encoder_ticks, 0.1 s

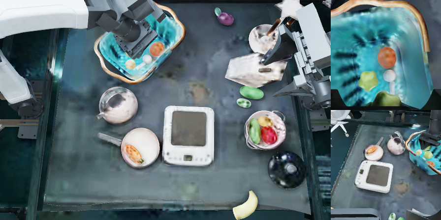R joints 0 60 81 -63 -1 0, -27 -213 296, -9 73 -68, 99 11 -2, 74. L joints 28 101 80 -47 -6 -12, 154 120 106, 24 -30 -92, -80 -60 -2, 44. Camera -233 30 801, 27 -1 -96, -3 -100 0
2052,2735,2973,1327,2036,2051,74,2363,3197,2959,1513,1978,1907,44

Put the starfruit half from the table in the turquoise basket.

2052,2735,2973,1327,2036,2051,74,2378,3195,2859,1634,1973,1882,0
